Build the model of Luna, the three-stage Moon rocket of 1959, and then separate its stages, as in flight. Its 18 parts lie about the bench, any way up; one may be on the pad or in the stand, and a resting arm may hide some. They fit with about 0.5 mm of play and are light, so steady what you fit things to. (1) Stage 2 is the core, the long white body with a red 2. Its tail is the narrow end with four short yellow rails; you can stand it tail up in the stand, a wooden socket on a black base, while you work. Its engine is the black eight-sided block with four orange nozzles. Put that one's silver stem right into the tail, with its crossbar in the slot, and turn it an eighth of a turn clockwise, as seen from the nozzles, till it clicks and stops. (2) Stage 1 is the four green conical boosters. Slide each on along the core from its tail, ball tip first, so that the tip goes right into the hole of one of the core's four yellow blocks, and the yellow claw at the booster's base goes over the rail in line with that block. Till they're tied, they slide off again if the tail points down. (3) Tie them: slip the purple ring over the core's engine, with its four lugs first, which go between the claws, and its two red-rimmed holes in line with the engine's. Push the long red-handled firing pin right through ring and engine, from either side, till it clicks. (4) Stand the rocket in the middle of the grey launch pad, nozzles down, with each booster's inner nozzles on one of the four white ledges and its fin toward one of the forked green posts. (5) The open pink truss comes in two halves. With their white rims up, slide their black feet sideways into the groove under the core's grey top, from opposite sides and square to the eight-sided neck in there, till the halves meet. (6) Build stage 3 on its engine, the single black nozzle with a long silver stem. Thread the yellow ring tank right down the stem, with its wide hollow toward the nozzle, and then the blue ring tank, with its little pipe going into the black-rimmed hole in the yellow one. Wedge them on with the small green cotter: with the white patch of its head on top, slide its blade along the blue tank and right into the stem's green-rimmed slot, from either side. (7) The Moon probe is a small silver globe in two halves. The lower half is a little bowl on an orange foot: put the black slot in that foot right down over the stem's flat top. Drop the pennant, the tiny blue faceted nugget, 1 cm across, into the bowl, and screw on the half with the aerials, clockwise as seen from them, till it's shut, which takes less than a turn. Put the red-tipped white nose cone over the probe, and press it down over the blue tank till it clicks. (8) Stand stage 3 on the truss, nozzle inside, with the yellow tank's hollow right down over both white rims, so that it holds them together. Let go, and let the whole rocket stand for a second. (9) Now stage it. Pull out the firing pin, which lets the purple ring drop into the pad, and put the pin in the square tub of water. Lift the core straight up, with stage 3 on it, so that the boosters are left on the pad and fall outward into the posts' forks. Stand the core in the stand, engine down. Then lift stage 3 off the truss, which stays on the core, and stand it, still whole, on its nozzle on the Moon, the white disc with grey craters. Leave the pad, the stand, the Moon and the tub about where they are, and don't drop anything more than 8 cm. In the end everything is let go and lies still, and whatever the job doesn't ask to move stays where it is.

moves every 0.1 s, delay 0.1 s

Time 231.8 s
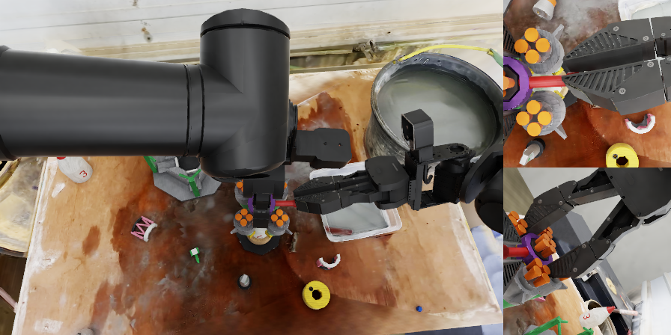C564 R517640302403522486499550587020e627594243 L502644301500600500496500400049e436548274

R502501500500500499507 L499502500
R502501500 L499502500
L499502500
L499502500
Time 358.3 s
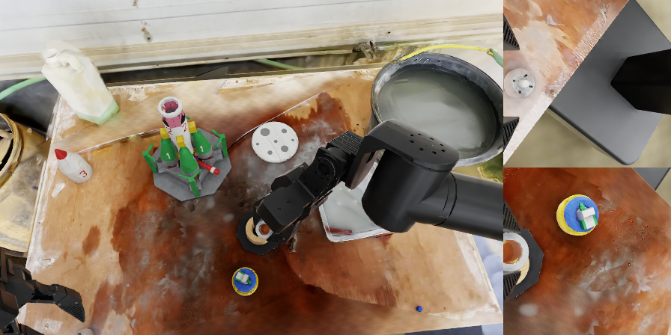C564 R504665295463591481437491577035e607604268 L411677249535587464428500431062e366589208

R502496489493503507490
R502497491494503506490
R500496488493503507490
R503497489493504506490
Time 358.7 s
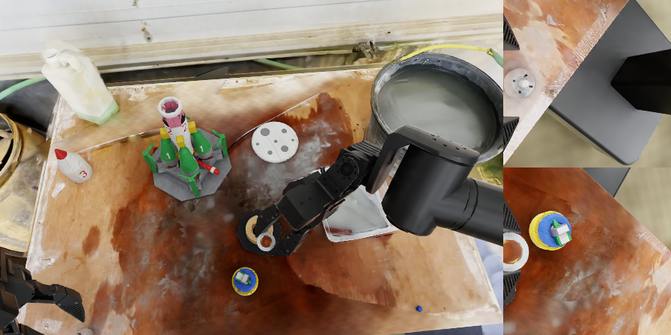C564 R505664288452583471441494581035e612605263 L411677249535587464428500431062e366589208

R501498494496502504490
R501499496497501503490
R500498495496502504490
R501498495496502504490
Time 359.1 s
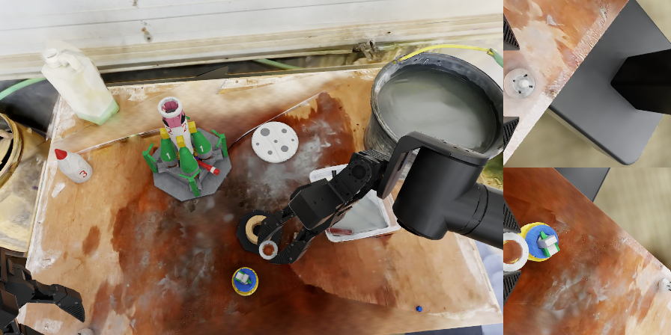C564 R505663285446577466444497583035e615605259 L411677249535587464428500431062e366589208

R501498495496502503490
R501498496496502503490
R501498496497502504490
R501499498498501503490
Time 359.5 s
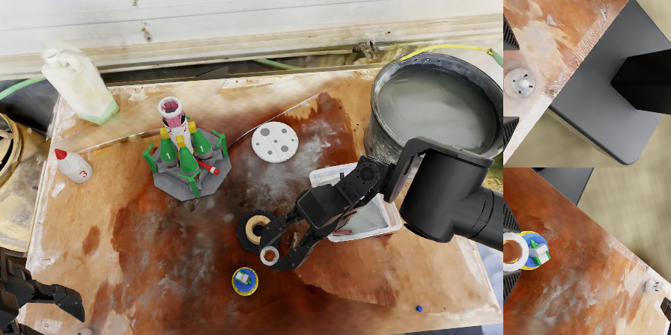C564 R506663282442572462446500584035e617605257 L411677249535587464428500431062e366589208

hold
R500499502
R499499502
R499499502
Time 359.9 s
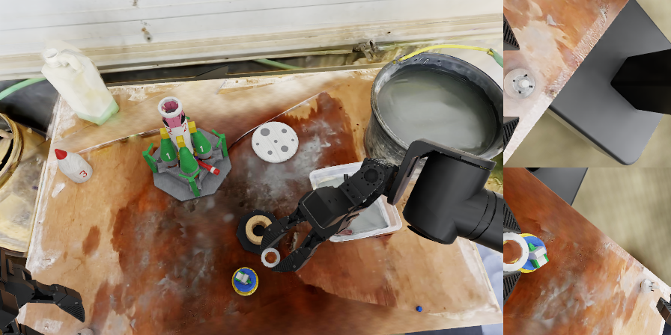C564 R506663281441571462446501584035e617605256 L411677249535587464428500431062e366589208

hold
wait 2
R488501493
R479502487502500501490
R482501487
